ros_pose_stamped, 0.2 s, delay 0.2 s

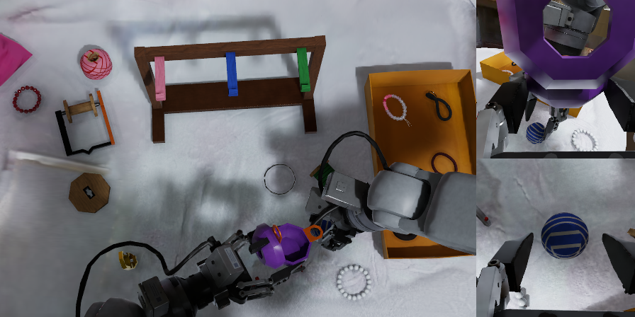R 424 -104 34, 7 25 -96, 96 -26 0, 65. L 341 -27 229, 51 -85 -12, -85 -52 13, 64. Camera 146 40 1229, 32 2 -95, 7 -100 0
right_pose: {position: {x: 0.4243, y: -0.1043, z: 0.0342}, orientation: {x: -0.788, y: -0.601, z: -0.105, w: 0.081}}
right_gripper: {position: 0.0651}
left_pose: {position: {x: 0.3411, y: -0.0265, z: 0.2286}, orientation: {x: 0.671, y: -0.328, z: 0.556, w: 0.365}}
left_gripper: {position: 0.0640}

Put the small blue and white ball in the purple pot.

right_pose: {position: {x: 0.4227, y: -0.1032, z: 0.0273}, orientation: {x: -0.787, y: -0.603, z: -0.103, w: 0.081}}
right_gripper: {position: 0.0243}
left_pose: {position: {x: 0.3411, y: -0.0267, z: 0.2288}, orientation: {x: 0.671, y: -0.328, z: 0.556, w: 0.365}}
left_gripper: {position: 0.0232}
